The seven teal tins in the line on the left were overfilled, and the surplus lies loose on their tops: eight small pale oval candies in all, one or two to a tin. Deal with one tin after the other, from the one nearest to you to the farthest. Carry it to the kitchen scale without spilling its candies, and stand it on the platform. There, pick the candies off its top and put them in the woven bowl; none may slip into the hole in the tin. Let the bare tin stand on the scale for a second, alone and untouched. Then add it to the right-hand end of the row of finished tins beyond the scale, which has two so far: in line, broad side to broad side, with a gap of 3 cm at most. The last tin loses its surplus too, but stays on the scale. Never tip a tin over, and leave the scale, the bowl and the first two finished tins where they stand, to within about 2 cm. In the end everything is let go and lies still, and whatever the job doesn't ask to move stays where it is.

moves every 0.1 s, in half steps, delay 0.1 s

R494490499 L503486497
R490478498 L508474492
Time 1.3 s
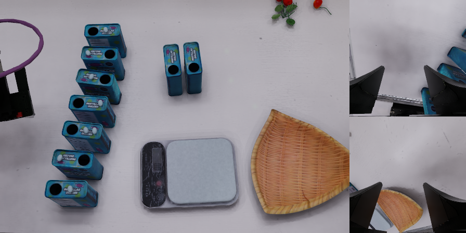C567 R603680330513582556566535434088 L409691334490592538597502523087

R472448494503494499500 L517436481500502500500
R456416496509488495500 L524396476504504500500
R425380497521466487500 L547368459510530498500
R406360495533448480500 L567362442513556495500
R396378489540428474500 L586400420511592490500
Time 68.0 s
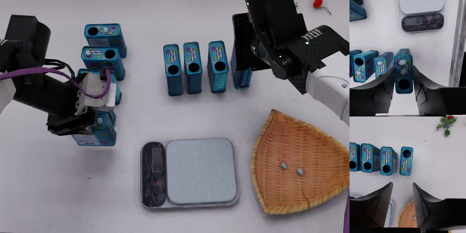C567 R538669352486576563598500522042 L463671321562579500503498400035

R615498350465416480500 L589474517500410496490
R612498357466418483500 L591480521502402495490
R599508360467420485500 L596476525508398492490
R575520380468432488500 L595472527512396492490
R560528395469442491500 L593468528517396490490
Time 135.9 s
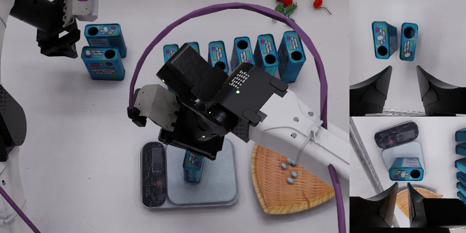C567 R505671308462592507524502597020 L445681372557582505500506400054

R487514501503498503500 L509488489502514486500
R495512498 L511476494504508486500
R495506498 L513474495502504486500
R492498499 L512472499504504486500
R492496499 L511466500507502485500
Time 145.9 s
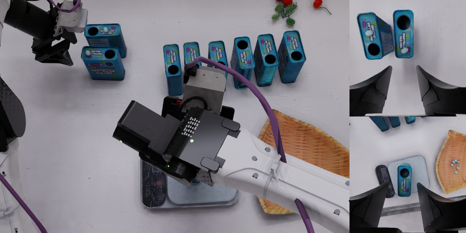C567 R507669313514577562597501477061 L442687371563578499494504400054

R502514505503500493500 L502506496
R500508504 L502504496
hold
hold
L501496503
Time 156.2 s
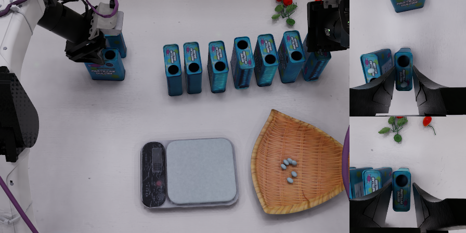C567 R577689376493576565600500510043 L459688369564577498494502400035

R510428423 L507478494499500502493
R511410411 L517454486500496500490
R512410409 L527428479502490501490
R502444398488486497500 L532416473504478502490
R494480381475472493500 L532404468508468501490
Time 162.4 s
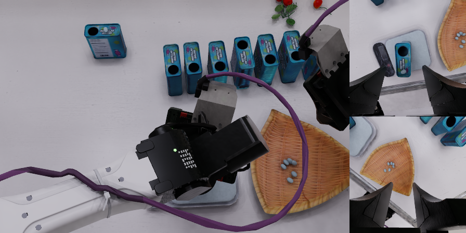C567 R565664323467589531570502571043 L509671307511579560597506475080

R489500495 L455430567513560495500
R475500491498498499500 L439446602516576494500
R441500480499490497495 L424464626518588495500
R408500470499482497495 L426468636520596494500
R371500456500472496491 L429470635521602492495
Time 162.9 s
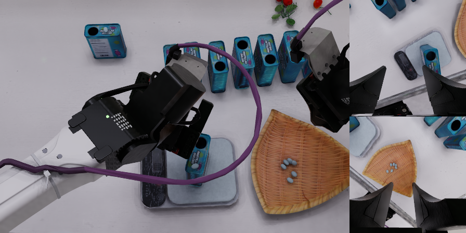C567 R558664321465590528566502576038 L490670325525581553585508449080

R350500449498468495494 L432468634523604493495
R336500445498466495491 L433474630523606493494
R332496449498466495494 L434480633521604492500
R338484461503468497492 L432474629519602491500
R344478466506470501495 L427472621517600490500
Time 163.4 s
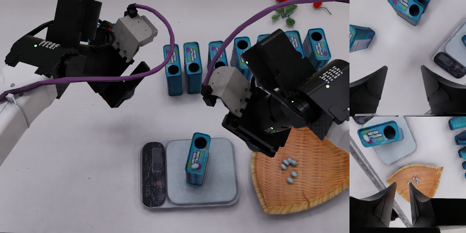C567 R525667309463592513540503592026 L467674352545581536554507416074

R368486472508476501494 L427470614516596489500
R390496477507480503500 L429472604514590489500
R426508489507488503500 L441478594521578492495
R450514500507494503500 L449482580527566492495
R473508508506500505500 L471492551526550492500
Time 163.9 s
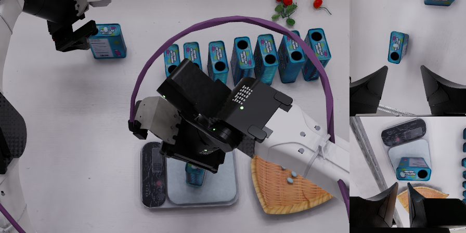C567 R505671303461592507524503597020 L447677382556580521512517402070

R484508506505502502500 L486494537524536491500
R495506502 L501498507513522490500
R498506499 L510494498508514488500
L514480498506510487500
L513464506510508487500
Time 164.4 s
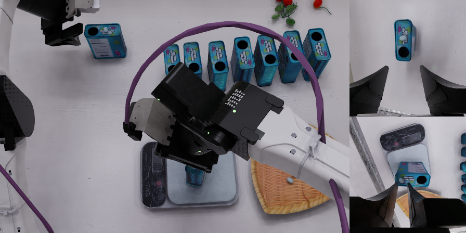C567 R504672303461592508525502597020 L445684383558580515503517401069

L512456508515506487500
L512462503510506487500
L511466500508504486500
L510450507514504489500
L509456504511504490500
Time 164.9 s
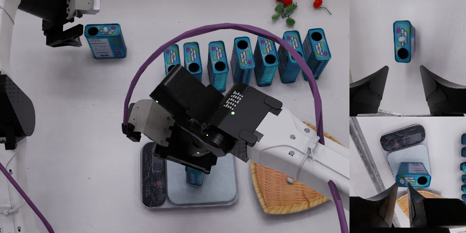C567 R504672303461592509525502597020 L446683384560579515502518402069

L506460505510502491500
L505464502509502495500
L503478497
L502484496
L501486498
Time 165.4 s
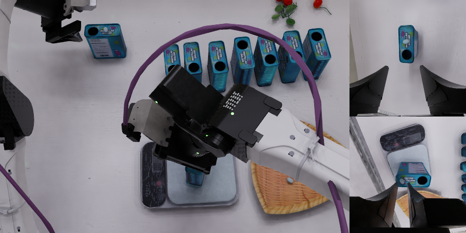C567 R504672303461592509525501597020 L447680385563576518501522402069

L499494497
hold
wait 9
R500504500
R499508502
R500512500
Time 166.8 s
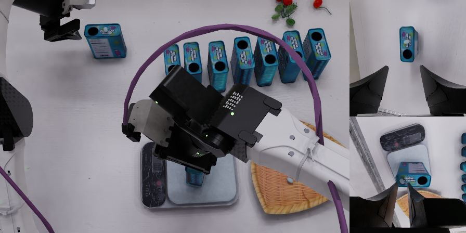C567 R504673303461592509525502597020 L447678385563576518501523403069

R499514502
R499514502
R499512502
R497506501
R499504502
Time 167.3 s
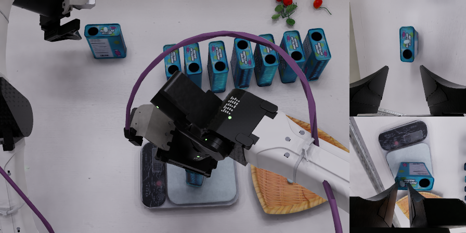C567 R504677303463592508525502597020 L447678385563576518501523403069

hold
R497494501
R497494501
R499494502
R500494500
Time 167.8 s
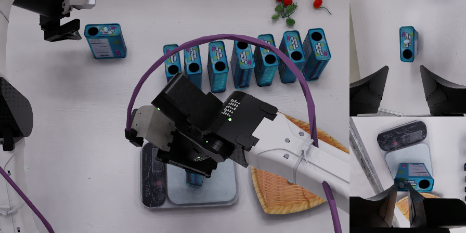C567 R504677303462592509525501597020 L447678385563576518501523403069

R500496500
R500496500
hold
hold
hold
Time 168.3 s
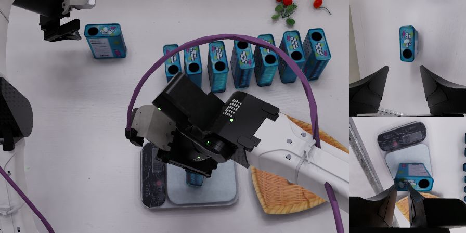C567 R504677303461592509525501597020 L447678385562576518501523403069

hold
R500500500500500500485
R500500500500500500485
R500500500500500500491
hold
R500488500
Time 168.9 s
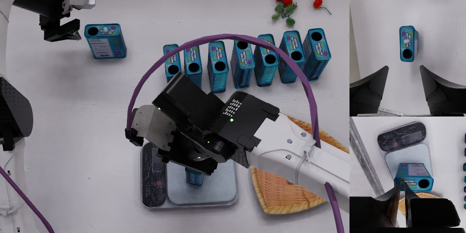C567 R504677303461592509525501597009 L447678385562576518501523403069

R500474500
R504454500
R506432501500502500500
R533434510503516503500
R562448514504528506500
R614480515504544506500
R653502524504556506500
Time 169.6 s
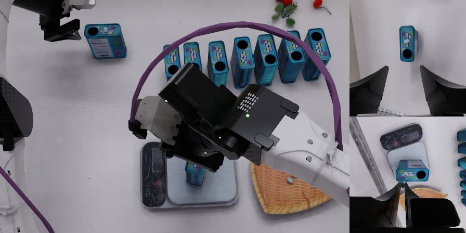C567 R510668303459590514533500595009 L447678385562576518501523403069

R669528534506564507500
R664540540509564510500
R645568543510560511500
R632592543511554509500
R603604539509542509500
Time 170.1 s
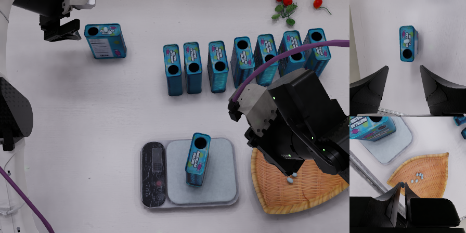C567 R545678305465588532567500574009 L447678385562576518501523403069

R580606538508534506500
R551594534508522506500
R529582528506514505500
R511560520505506504500
R502546516501502503500
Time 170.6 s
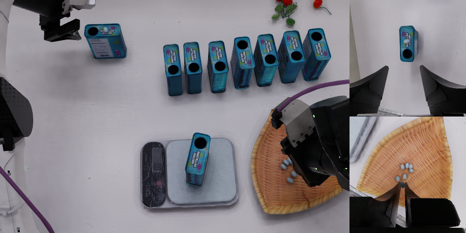C567 R558698306471588538579500561009 L447678385562576518501522403069

R500530511499500502512
R501520507497500501512
R500514504497500501510
R501512503
R501498503
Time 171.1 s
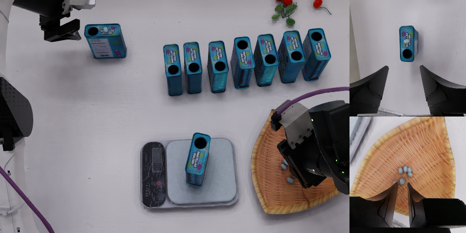C567 R558699307470587539579499561020 L447678385562576518501522403069

R502484501
R492442503497508501500 L500500500
R482400505499516502500
R449354517509540504500 L494504499501502498500
R424338512512562503500 L487506501503504499500
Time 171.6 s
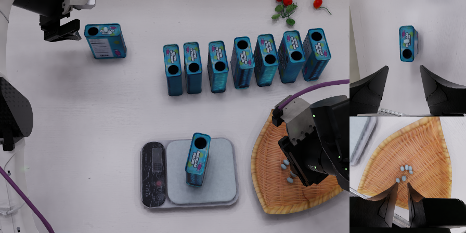C567 R554688309470585543582500557020 L447679384562576518501522403069

R402364504511592500511 L478524501498504499500
R399390505509616500511 L470536504496502498500
R394434512510626498524 L474548504493502497500
R395462519513628495516 L482554505491500496500
R404482525518610495522 L493542506495502498500
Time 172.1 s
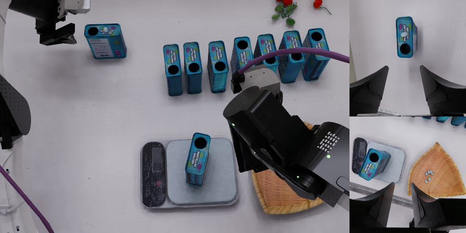C567 R525665308491581558599500514046 L442685384562577515501519402069

R410490526519592496511 L500526504
R438510525519566497512 L502512505
R458526521517546497505 L501510503
R493536515510526491500 L501504503
R507534514508516488500 L502500505
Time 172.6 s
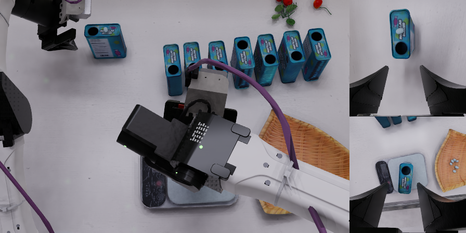C567 R507669310512578561598502478061 L442689384562577512501515401069

R511520514508508488500 L501490507505502498500
R511516514508506488500 L500484509508502497500
R512518512506504487500 L500484509508500497500
R512516512506504487500 L500486509505500498500
R512516512506504487500 L501486507
